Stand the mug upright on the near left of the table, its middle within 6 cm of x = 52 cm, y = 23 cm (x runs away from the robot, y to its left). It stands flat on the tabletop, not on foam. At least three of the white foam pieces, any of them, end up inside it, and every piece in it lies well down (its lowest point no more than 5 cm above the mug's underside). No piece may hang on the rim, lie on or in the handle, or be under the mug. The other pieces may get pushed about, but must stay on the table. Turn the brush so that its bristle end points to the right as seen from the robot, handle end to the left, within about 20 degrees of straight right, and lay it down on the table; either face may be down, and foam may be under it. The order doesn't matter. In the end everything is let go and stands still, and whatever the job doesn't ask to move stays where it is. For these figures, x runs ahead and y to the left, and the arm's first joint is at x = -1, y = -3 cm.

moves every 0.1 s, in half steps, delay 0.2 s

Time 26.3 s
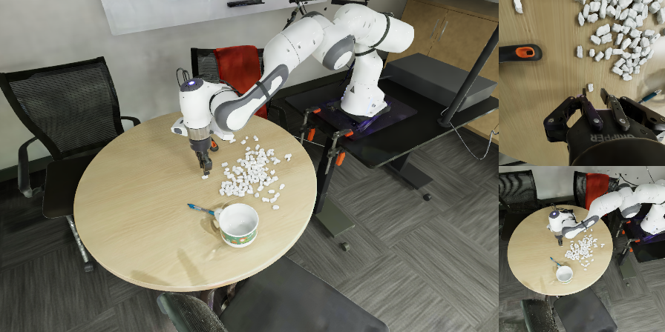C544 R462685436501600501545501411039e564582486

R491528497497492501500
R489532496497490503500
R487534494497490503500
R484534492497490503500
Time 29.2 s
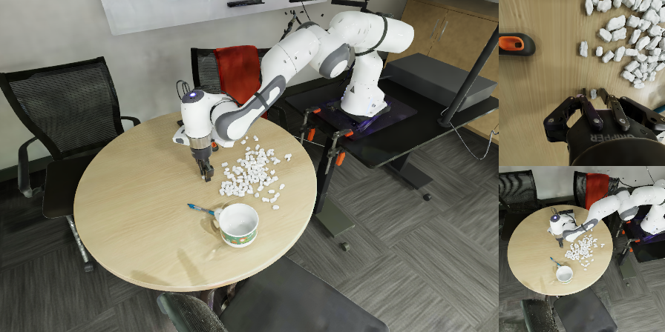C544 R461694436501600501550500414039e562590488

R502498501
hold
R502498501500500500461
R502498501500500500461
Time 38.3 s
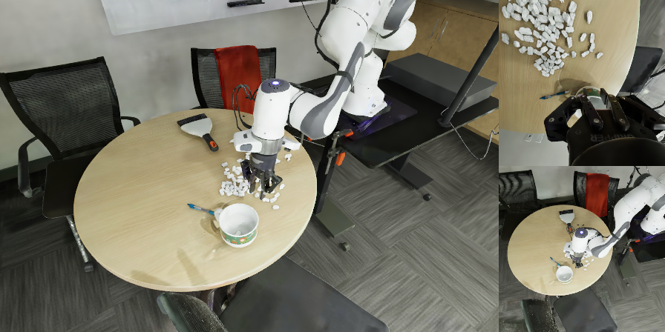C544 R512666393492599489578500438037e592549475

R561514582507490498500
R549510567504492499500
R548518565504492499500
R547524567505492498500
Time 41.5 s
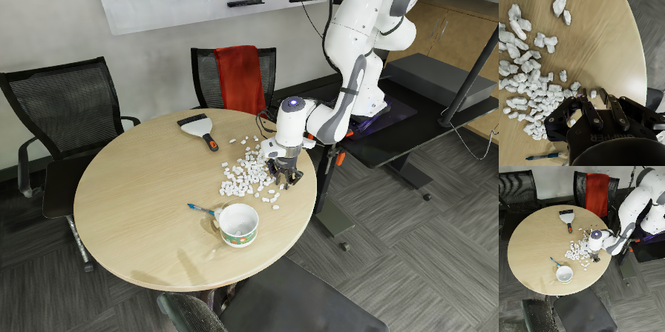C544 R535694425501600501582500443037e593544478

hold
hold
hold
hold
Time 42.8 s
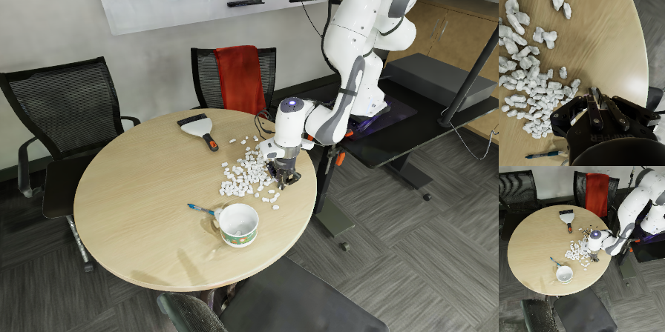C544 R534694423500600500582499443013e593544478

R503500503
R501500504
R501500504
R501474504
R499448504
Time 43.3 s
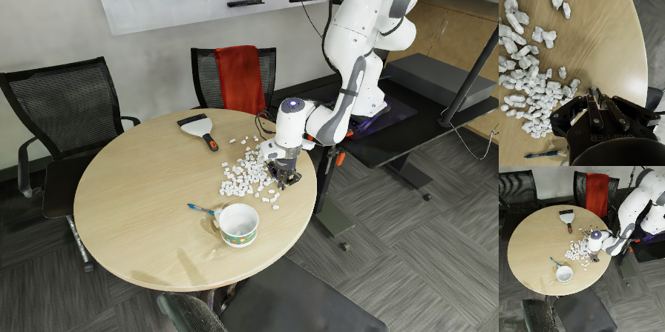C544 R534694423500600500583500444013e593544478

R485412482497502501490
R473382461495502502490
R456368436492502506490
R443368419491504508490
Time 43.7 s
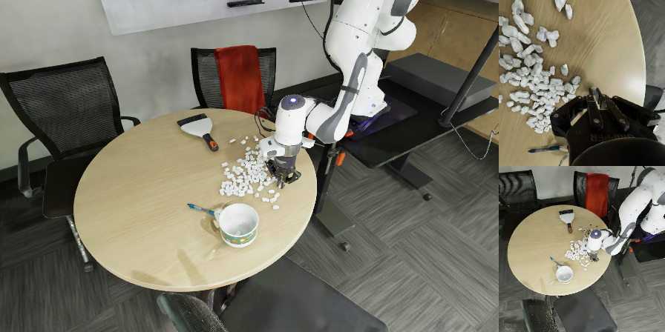C544 R531685420498600498582500443008e595541479

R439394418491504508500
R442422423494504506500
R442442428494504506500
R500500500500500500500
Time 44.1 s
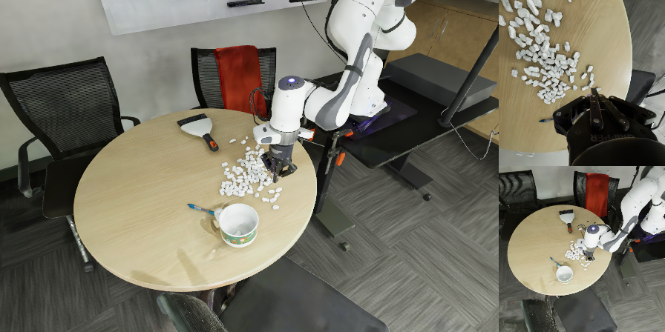C544 R523669408495600492581500441000e596538481

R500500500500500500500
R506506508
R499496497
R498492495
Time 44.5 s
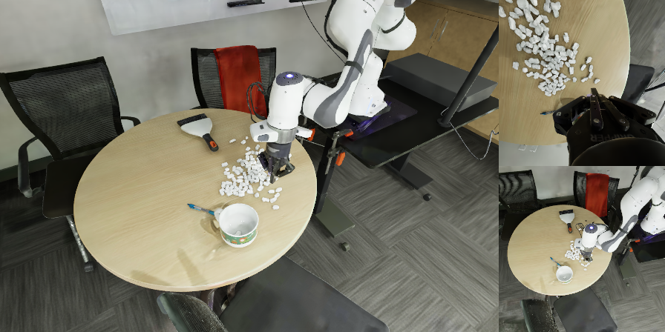C544 R523669407495600492581500441000e596538481

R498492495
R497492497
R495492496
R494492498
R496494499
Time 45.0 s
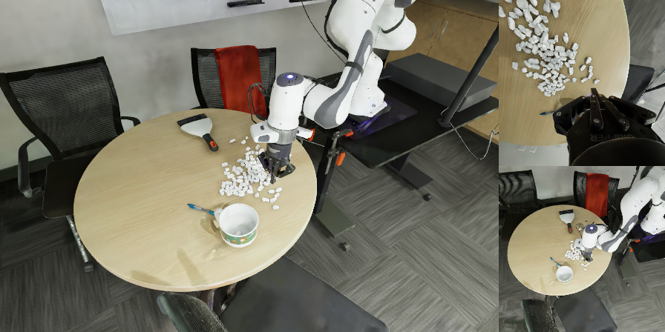C544 R523668406495600492581500441000e596538481

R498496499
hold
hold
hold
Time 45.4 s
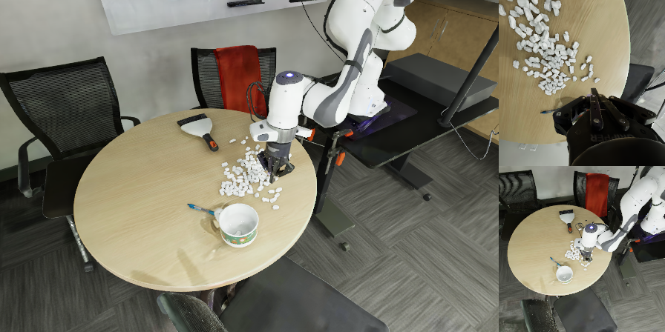C544 R523667406494599491581500441000e596538482

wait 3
R508512513503510499535
R516524527504518495535
R529542544507530492532
R539554558510538491522
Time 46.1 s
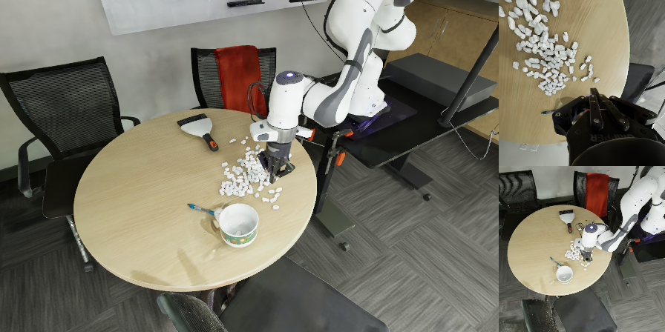C544 R523668407495600492578499438013e596538482

R544564564511544491513
R545568562511544491500
R533556545508534494500
R519558525503522497500
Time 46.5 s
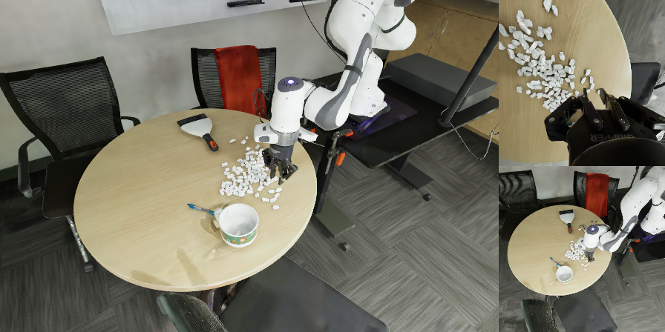C544 R530677416499600499563500423035e596538481

R507558511500514500500
R501560504498508499500
R502556501498506499500
R501550496
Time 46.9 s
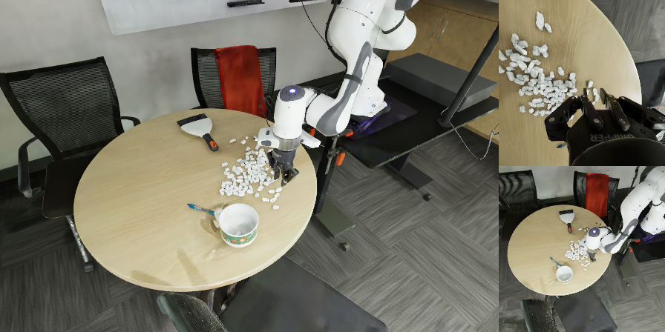C544 R531683419500600501558501419035e596540479

R500542494
R499536491
R497532490
R495526490
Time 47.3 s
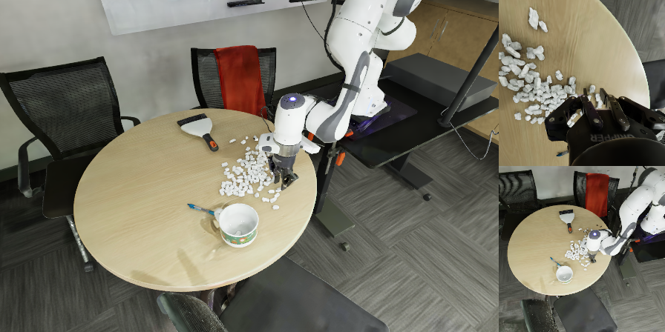C544 R532689420499600501558501418035e595543477

R494524492
R494522492
R496522492
R498522493
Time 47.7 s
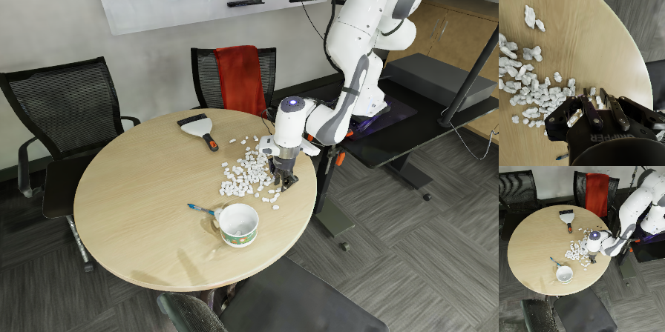C544 R532691420499600501558501418035e595544476

R498520493
R496518492
R496514492
R496512492
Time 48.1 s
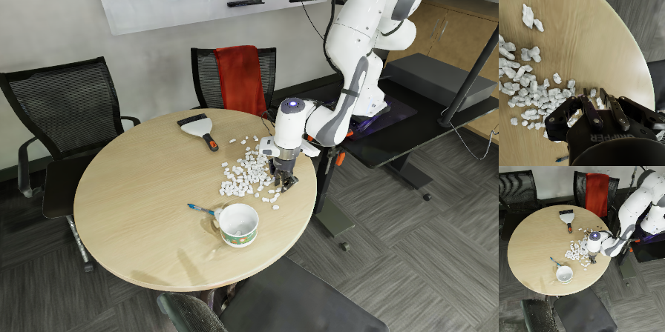C544 R533692421499600501557501418035e595545476

R496512492
R496512492
R496512492
R496510494
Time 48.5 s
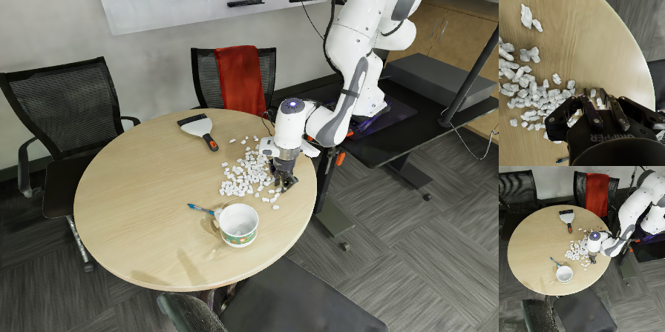C544 R533693420500600500556500417035e595546476

R495506496
R496502499
hold
hold
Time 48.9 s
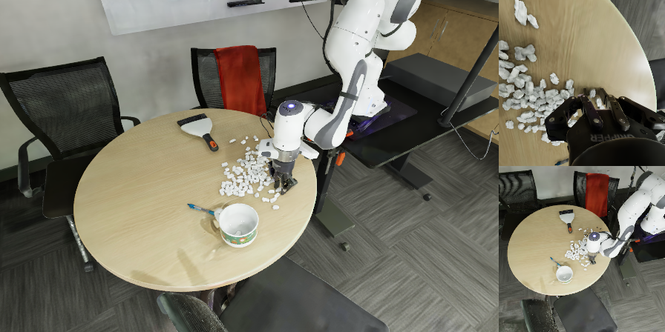C544 R532694419500600500557500418035e594547475

hold
hold
R501498503502500501465
R501498503502500501465
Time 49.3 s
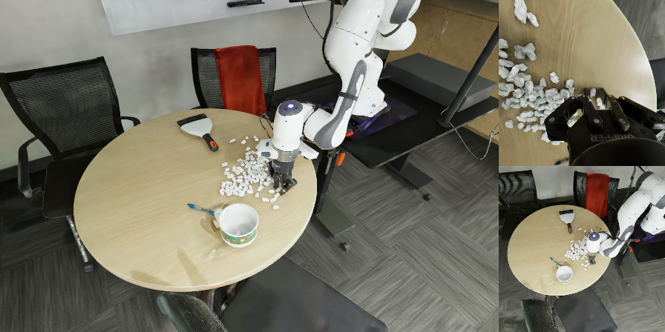C544 R532694419500600499557500418034e594547475

R501498503502500501468
R503500503502500501478
R503500503502500501488
R503500503502500501488
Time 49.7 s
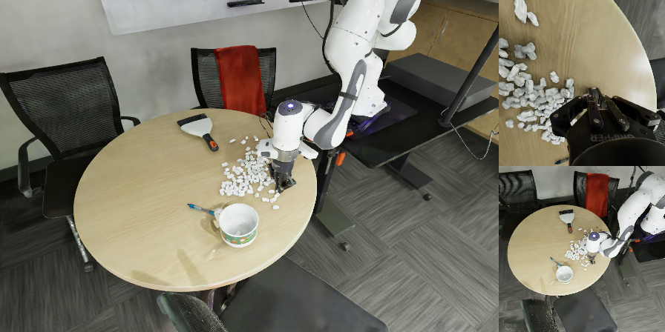C544 R532694419500600499557500418013e594547475

R503500503502500501488
R503500503
R501500503
R501500504
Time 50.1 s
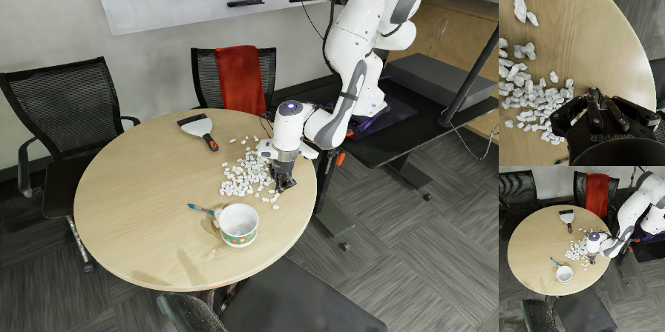C544 R532694419500600500557500418013e594547475

R501500504
R501474504
R501448503
R489414483497498501490
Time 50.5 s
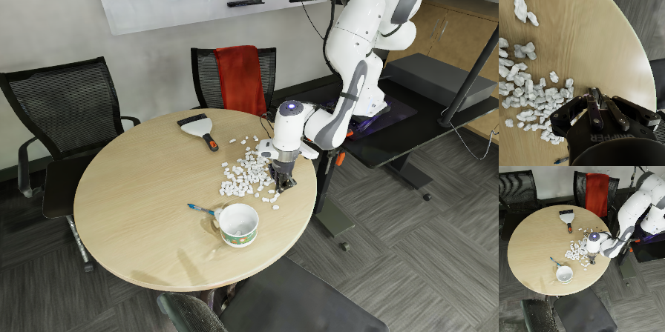C544 R532694419499600500557500418013e595546475

R480384466496494501490
R464372443492490504490
R449372428492486506490
R444396424491486508490
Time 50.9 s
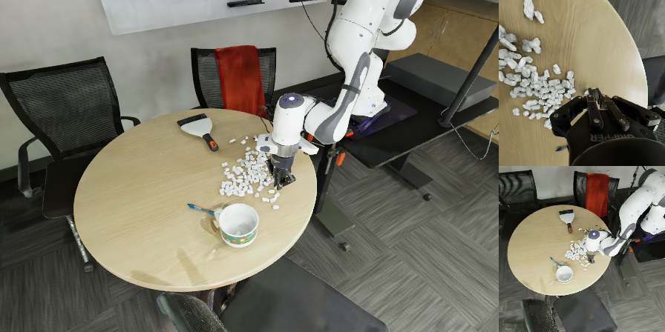C544 R528682415497600497559499419013e596543477

R445420426494484506490
R444440430494484506490
R457464452496486505490
R450478447496486505490
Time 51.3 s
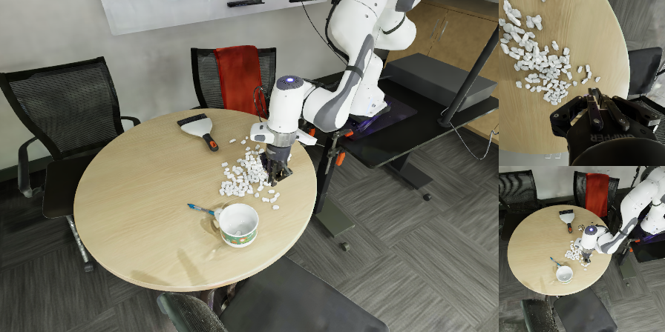C544 R520667403493599491563498423013e597540479

R445486439496484507490
R437486426493482508490
R449492440496486505490
R446496435496486505490
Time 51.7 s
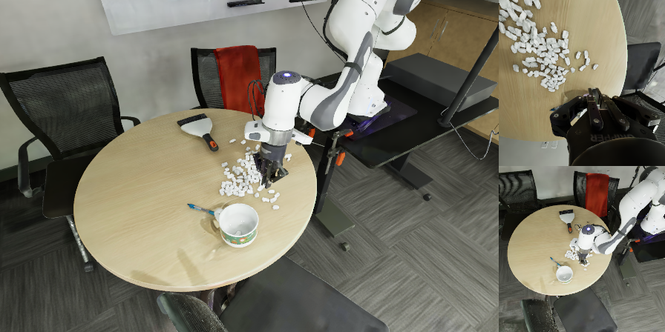C544 R514663395489599488568498426013e595544477

R442500429494484506490
R433500418493482508490
R445504437494486506490
R443516436496486507490
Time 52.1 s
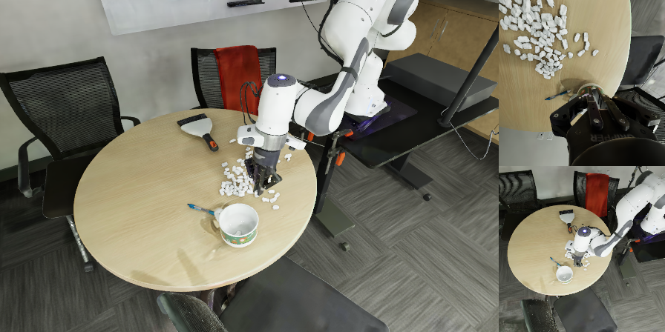C544 R508662387487598485571499430013e592549475

R441528431496486507490
R437534424494486506490
R442550434496488505490
R450560447497490503490
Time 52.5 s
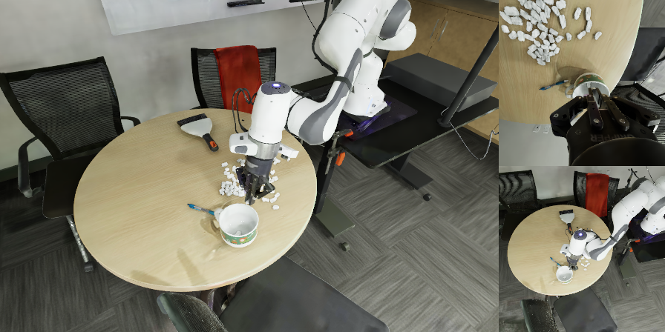C544 R501666378483597481575500433013e588560471

R459560461497492501490
R466552469497494501490
R472532478
R477524482
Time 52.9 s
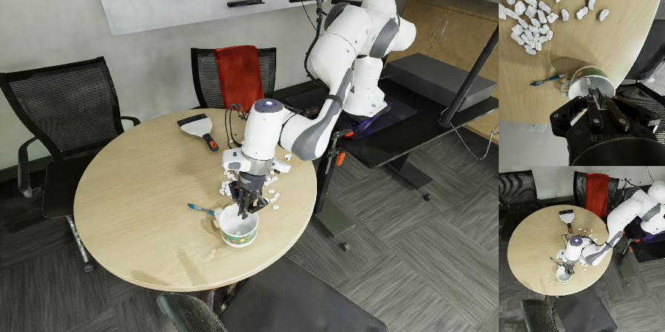C544 R498675373482596480576501435013e585571469

R480518485
R483516488
R484516490
R484516490
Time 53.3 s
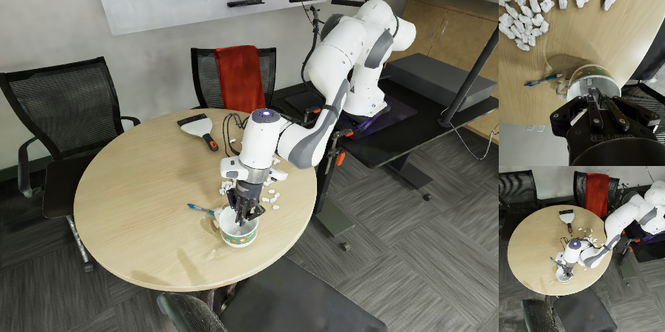C544 R496678371482596480576501435013e583577468

R484516492
R484516492
R485512495
R487506495
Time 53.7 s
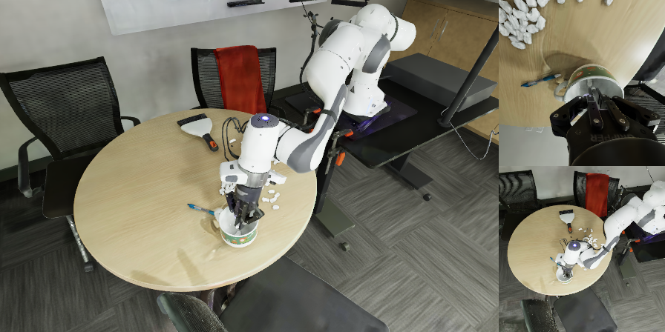C544 R496681370482596480577501436013e583581468

R489502496
R488498498
R490496499
R489498501
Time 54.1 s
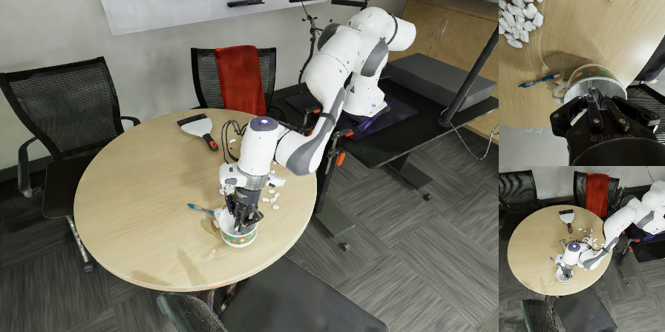C544 R495682370482596480577501436013e582583469

R494500500
hold
hold
hold
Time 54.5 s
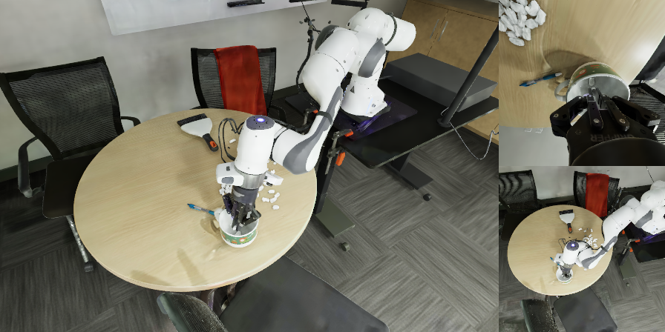C544 R494682370483596479577500436013e581584469

hold
hold
hold
R499498502500500500514
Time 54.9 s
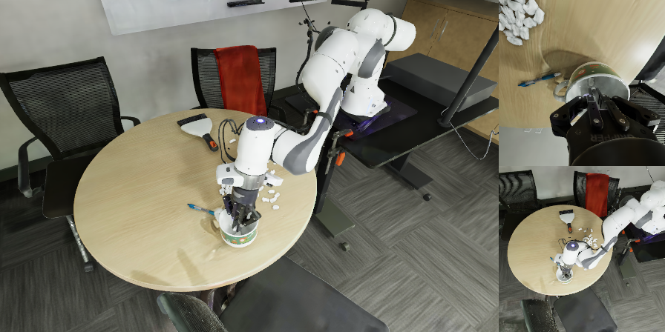C544 R494682370483596479577500436013e581584469

R499498502500500500509
R499498502500500500509
hold
hold
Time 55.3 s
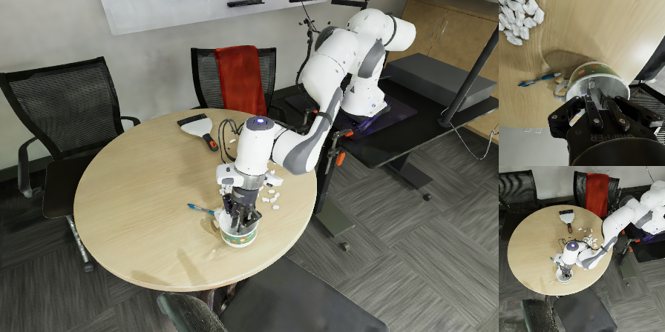C544 R494682370483596479577500436021e581584469

hold
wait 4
R504472506
R511446512
R524412527501504498500
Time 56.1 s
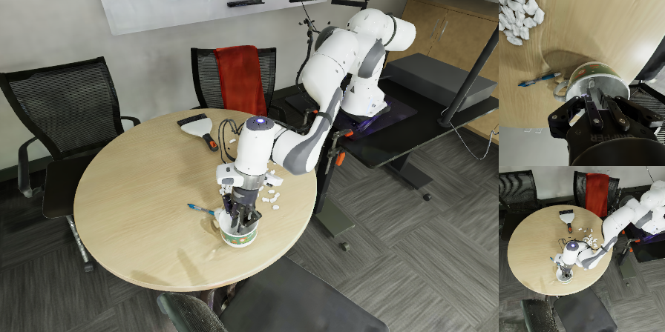C544 R494682370483596479577500436021e581582469

R542390544504508495500
R566406561506520489510
R584432575508532482510
R580466569508530484508
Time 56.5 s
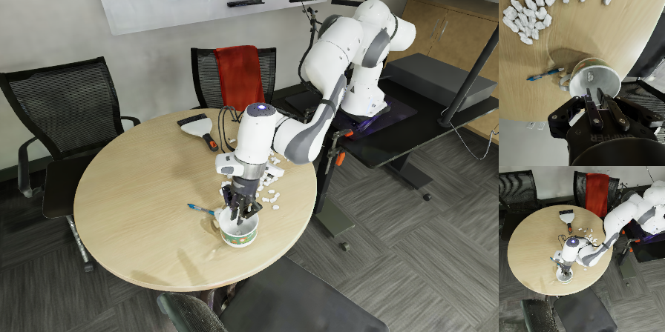C544 R496667372483596480574499433028e584570470

R583492573510534482500
R586504576509540480500
R590518577512546479500
R594524577510548478500
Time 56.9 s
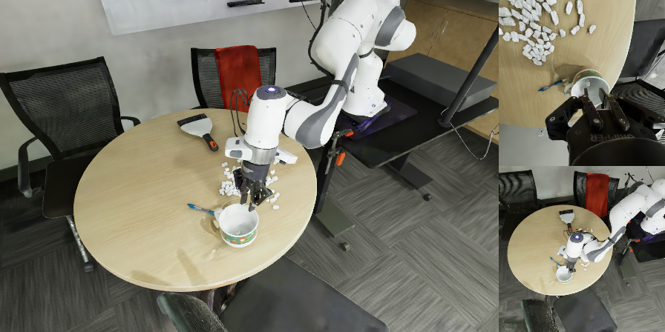C544 R506665381488598487563498422032e589558471

R576516557508536484500
R569528553507534485500
R567538552506534487500
R564544549506534487500
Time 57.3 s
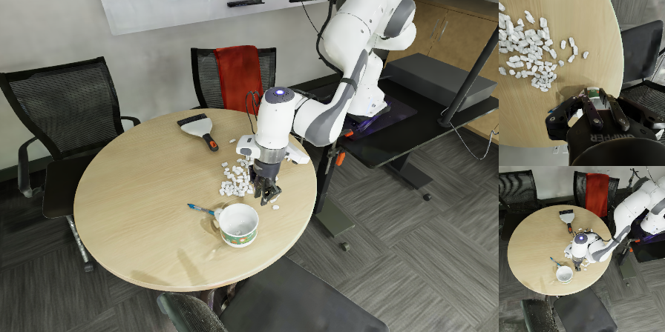C544 R514669388493599493550498413032e592554472

R561554544506534489500
R555560538505532491500
R547556531503528492500
R532556519501520496500
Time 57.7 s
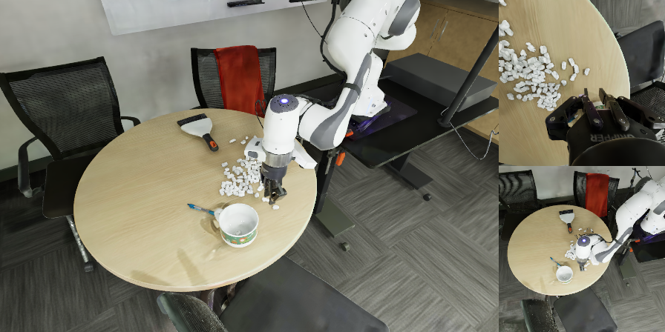C544 R523679396499600500535500406032e594553471

R518556510498516499500
R508554501497512501500
R506544496495510502500
R503540491495508502500
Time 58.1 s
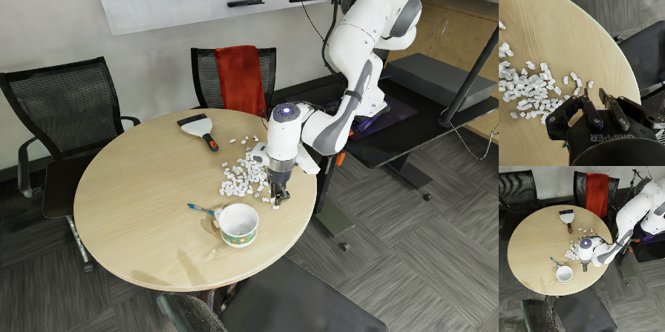C544 R526685399501600502530502405032e595554470

R505534487495508502500
R503530486495508502500
R503530484493508502500
R501524484493506502500
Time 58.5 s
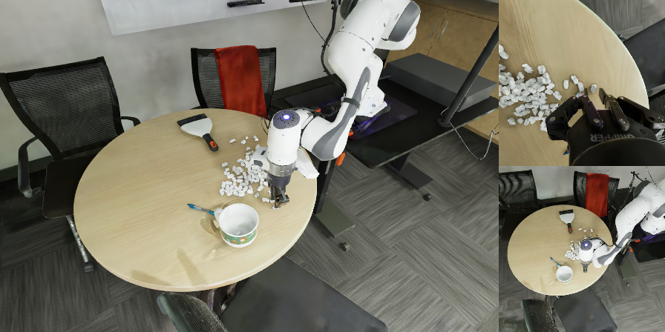C544 R527689400500600503530503405032e595556469

R501522484493506502500
R503522484494506500500
R503520484494506500500
R503520484494506500500
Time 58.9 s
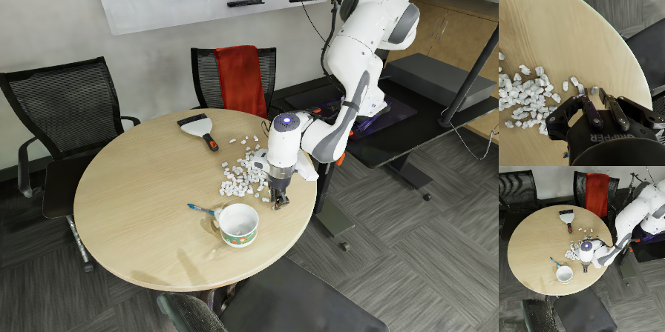C544 R527691400500600503529503404032e595558468

R501518484493506502500
R499514483493506502500
R499512483493506502500
R501512484494506500500
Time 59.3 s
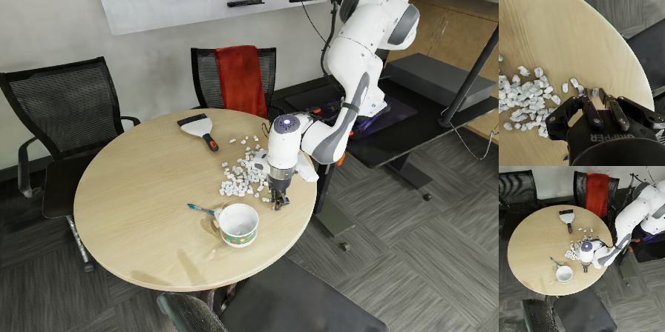C544 R527692400500600503529503404032e594558468

R501510484494506500500
R500510487496504501500
R499508491
R498504493
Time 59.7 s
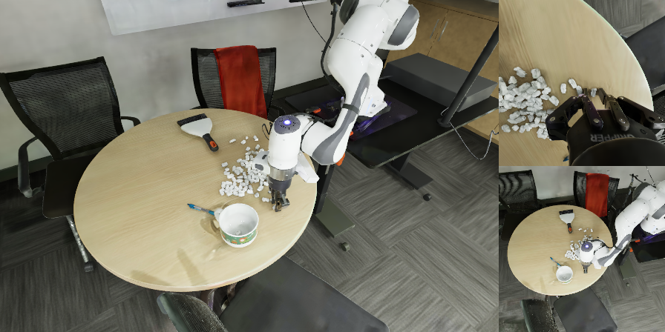C544 R527693399500600501527501404032e594559468

R498500495
R497498497
hold
hold
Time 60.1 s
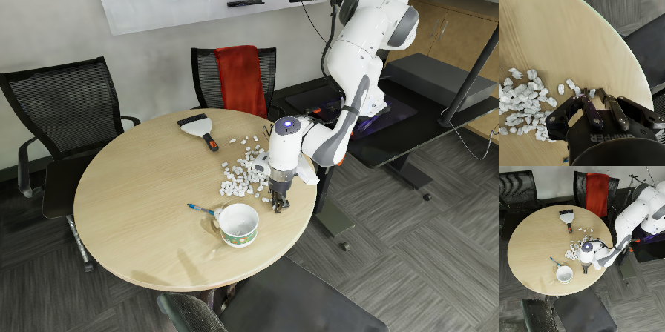C544 R527694398500600500527500404032e594559468

hold
hold
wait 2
R502500501500500500469
R502500501500500500469
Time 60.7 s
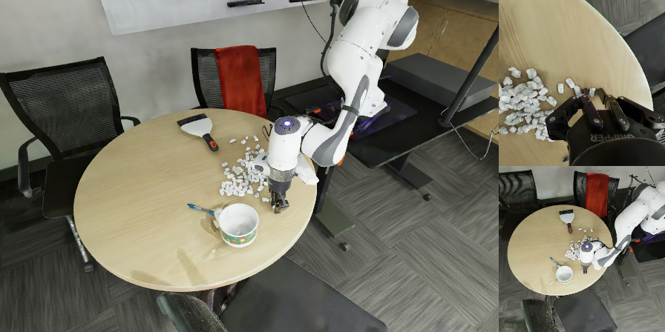C544 R527694398500600500527500404032e594559468

R502500501500500500472
R502500501500500500482
R501500503500500500488
R499500502500500500488
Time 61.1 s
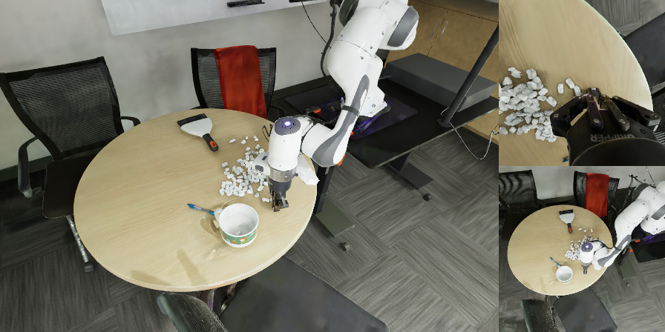C544 R527694398500600500527500404013e594559468

R499500502500500500488
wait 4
R500472500
R500446500
R485406489497490503490
R471372480494482504490
R455358470495468509490
R440356465494458511490
